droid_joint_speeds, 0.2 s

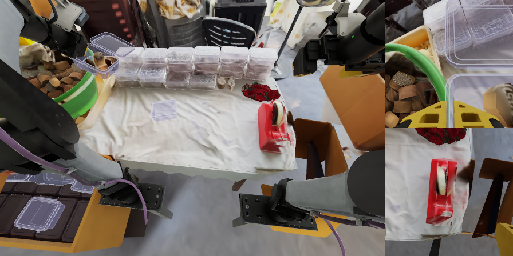R joints -14 78 97 -84 -5 -12, 275 -279 304, 43 -1 -90, 0 -100 1, 93. L joints 33 85 94 -55 18 47, 352 401 324, 73 11 -68, -20 -91 -36, 2. Camera -87 -14 550, 57 11 -82, 11 -99 -6

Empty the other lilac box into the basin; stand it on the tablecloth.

[0.00, 0.00, 0.00, 0.00, 0.00, 0.00, 0.00, 0.34, 0.30, 0.37, -0.05, 0.20, 0.49, 1.00]
